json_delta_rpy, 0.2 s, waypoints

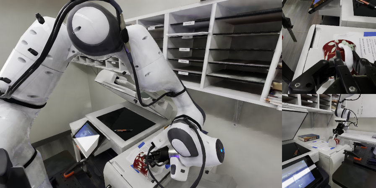R 417 -134 113, -1 82 -58, 100 1 0, 24. Camera 11 -460 616, 70 63 -34, 67 -74 -1

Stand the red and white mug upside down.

{"arm": {"position": {"x": 0.8, "y": -0.9, "z": -0.6}, "rotation": {"roll": -2.3, "pitch": -0.1, "yaw": 0.0}}}
